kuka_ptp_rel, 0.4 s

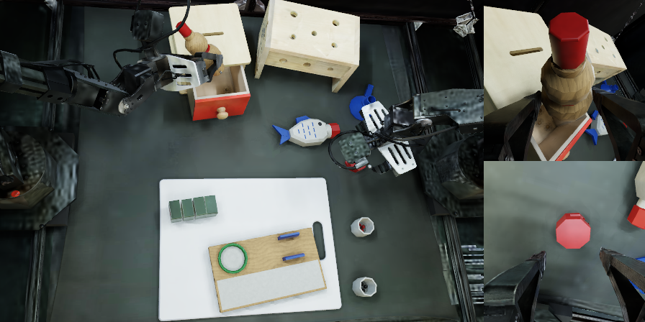R joints -10 -10 49 1 50 -30, 37 -233 55, -2 0 -100, 94 35 -2, 58. L joints 20 -9 59 -37 -37 -20, 199 119 150, 62 -71 -32, -39 -64 66, 52. Camera -252 200 863, 32 -18 -93, -6 -98 17

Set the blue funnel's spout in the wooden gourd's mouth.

R: PTP_REL {A1 -5.23, A2 -1.55, A3 1.46, A4 0.66, A5 1.44, A6 8.76}
R: GRIP(40.0)
L: PTP_REL {A1 0.41, A2 -0.08, A3 -0.04, A4 0.74, A5 0.59, A6 -0.98}
L: GRIP(39.5)
